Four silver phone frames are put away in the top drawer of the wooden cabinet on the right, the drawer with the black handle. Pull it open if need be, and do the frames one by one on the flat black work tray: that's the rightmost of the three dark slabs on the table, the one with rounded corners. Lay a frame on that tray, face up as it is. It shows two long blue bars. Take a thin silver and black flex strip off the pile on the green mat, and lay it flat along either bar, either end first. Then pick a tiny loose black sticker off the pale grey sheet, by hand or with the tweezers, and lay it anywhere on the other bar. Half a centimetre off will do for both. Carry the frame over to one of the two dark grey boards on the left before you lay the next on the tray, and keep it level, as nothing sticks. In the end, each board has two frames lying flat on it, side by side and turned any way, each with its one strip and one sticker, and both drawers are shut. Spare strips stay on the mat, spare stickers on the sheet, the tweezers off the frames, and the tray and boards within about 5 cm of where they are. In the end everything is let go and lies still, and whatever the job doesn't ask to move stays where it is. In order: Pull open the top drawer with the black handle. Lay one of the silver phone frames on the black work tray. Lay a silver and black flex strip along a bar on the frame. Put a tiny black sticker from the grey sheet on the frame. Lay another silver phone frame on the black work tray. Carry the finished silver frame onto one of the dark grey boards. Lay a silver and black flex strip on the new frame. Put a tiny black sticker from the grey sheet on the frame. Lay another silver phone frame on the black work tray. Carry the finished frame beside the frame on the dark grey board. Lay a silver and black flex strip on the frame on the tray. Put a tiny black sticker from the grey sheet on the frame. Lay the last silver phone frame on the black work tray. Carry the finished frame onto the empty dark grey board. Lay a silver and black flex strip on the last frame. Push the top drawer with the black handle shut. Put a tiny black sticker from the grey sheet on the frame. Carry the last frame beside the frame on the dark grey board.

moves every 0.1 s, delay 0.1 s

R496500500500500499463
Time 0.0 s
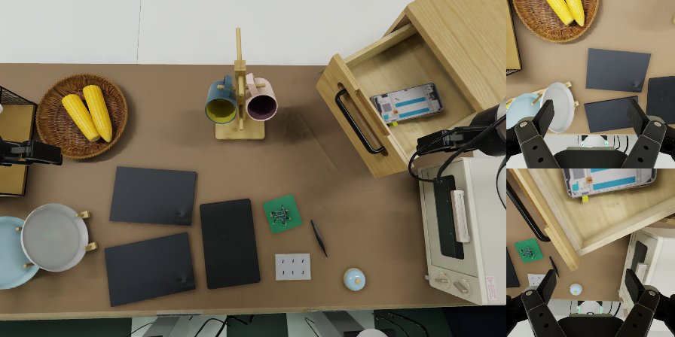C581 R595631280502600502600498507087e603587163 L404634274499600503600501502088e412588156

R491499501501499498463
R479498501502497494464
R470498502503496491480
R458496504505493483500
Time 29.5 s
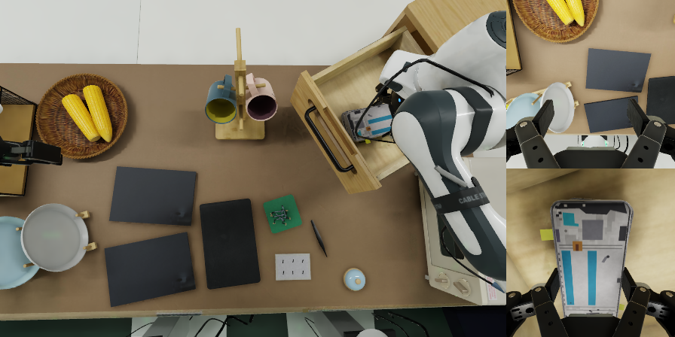C581 R584663306500600501475499597076e603601188 L404634274499600503600501502088e412588156

R498502500
R498502500
R498502500
R498502500
R498502500
R498502500
R499501500499501500514
R500500500499501500512
R500500500499501500512
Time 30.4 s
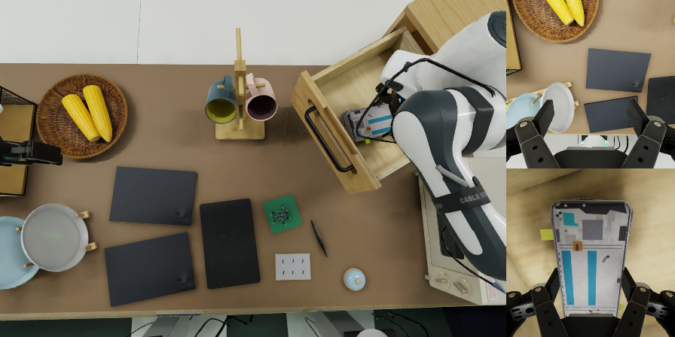C581 R584663306499600501475499597080e603601188 L404634274499600503600501502088e412588156

R502499501499501499505
R503494502
R504490503501500498500
R504487503
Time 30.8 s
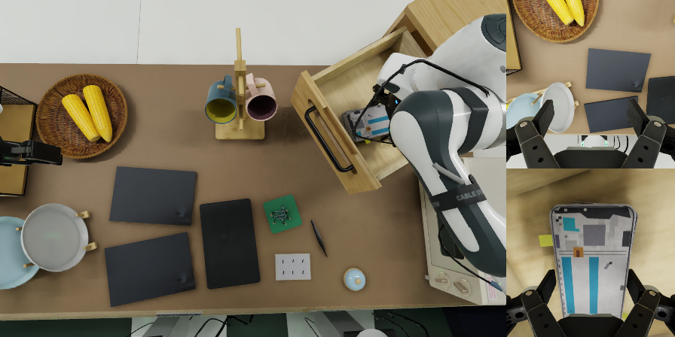C581 R583665306498600499475501597088e603602188 L404634274499600503600501502088e412588156

R504486503
R504486503
R504486503
R505486503
R505486503
R505488503
R504492503
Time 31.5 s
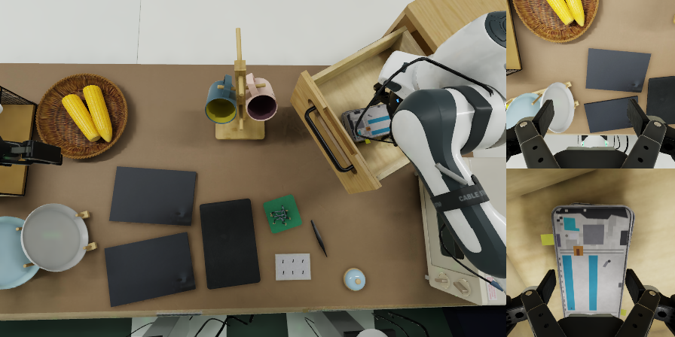C581 R583663306498600499475500597088e603602188 L404634274499600503600501502088e412588156

R504497502
R504500502
R503502501
R502502501
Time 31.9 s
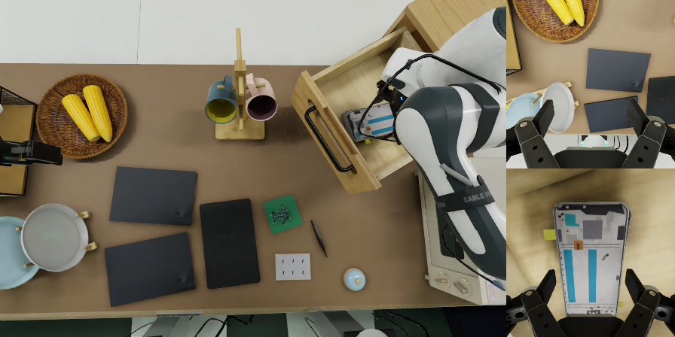C581 R584661306499600500475500597088e603602188 L404634274499600503600501502088e412588156

R500502501
R500502501
R500502501
R500502501
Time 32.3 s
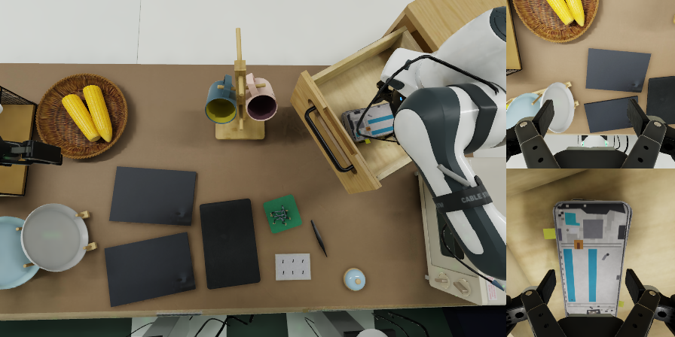C581 R584662306500600500475500597088e603602188 L404634274499600503600501502088e412588156

hold
hold
hold
hold
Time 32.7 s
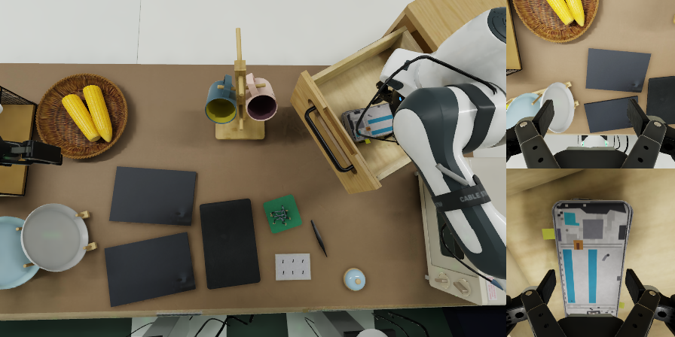C581 R584662306500600500475500597088e603602188 L404634274499600503600501502088e412588156

hold
R500499501500500501482
R500498501500500501482
R500499501500500501483
R499500500500500501495
